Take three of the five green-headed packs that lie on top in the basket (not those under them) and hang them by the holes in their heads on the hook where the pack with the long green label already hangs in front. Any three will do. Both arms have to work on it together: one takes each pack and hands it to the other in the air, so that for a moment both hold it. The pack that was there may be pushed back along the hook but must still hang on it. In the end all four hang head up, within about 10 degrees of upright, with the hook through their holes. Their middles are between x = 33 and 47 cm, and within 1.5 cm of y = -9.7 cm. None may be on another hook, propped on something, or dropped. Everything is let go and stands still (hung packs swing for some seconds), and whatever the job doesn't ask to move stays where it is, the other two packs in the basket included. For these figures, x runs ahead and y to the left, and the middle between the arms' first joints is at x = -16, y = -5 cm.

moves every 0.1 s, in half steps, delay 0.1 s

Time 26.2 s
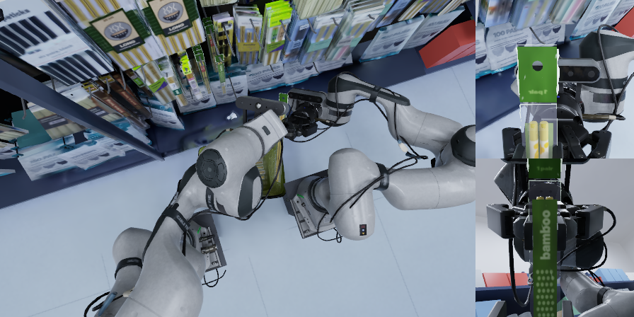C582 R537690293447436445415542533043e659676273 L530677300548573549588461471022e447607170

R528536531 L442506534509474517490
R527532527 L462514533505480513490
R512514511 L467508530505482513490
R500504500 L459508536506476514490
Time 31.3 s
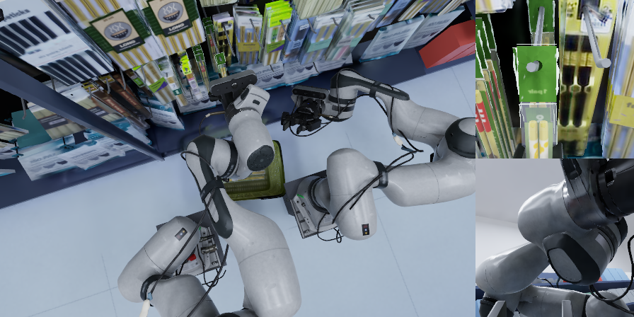C582 R543697299447436445415542533043e658676278 L488690343472544585595500532022e511635182

L489506530533500511490
L487504532529498510490
L490502532521498506490
L498498520511500502490
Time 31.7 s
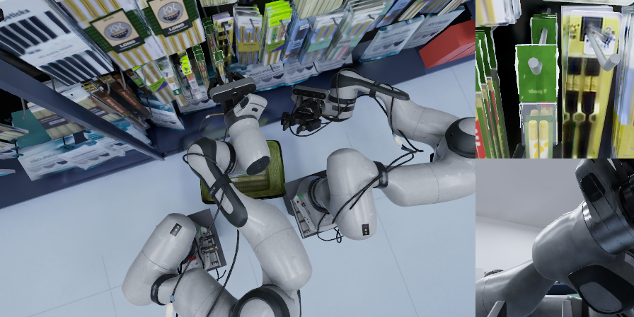C582 R543697299447436445415542533043e658676278 L486690349469527591595500532022e520646187

L494498519
L494498516504500501490
L494500519
L495500514
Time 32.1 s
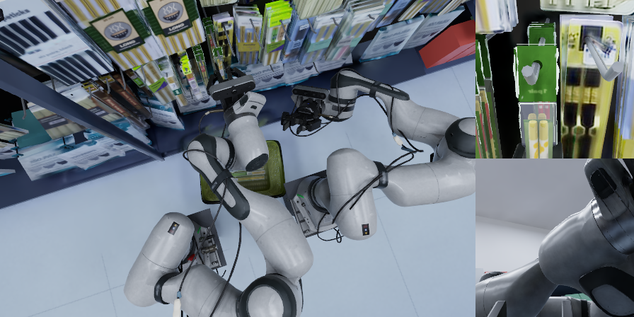C582 R543697299447436445415542533043e658676278 L485690352469524592595500532022e522649191

L498500511504500501490
L499498510
L493500513
L495498517504500501490
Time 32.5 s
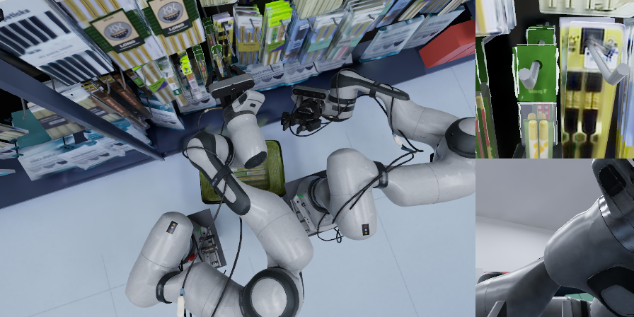C582 R543697299447436445415542533043e658676278 L484690355469522592595500532022e524651194

L496498513
L497502506
hold
hold
